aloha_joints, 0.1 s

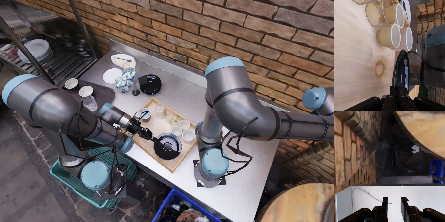R joints -1 -92 110 -108 -90 -143, 124 -724 203, 0 0 -100, -79 61 0, 24. L joints 55 -78 155 -175 -152 170, 182 8 89, -45 -76 -47, -23 -40 89, 3. Camera -188 -47 1000, 51 -3 -86, -9 -100 -2
[0.960, -1.361, 2.707, -3.062, -2.653, 2.975, 0.04, -0.020, -1.604, 1.913, -1.883, -1.570, -2.496, 0.28]

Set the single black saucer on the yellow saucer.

[0.961, -1.367, 2.704, -3.049, -2.655, 2.982, 0.00, -0.020, -1.604, 1.913, -1.883, -1.570, -2.496, 0.27]
